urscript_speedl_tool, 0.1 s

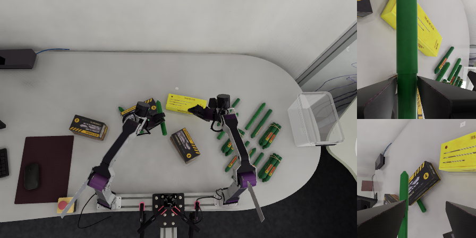R 124 1091 427, -74 59 34, 61 79 -3, 47. L -28 1135 390, 59 74 32, 71 -67 24, 24. Camera 1301, 5 94 33, 100 -5 0

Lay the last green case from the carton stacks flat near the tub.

speedl(in_tool([-0.003, -0.002, 0.005, 0.00, 0.00, 0.00]), a=5) # right
rq_move(117) # right
speedl(in_tool([-0.045, 0.099, 0.082, -0.34, -0.24, 0.29]), a=5) # left
rq_move(255) # left
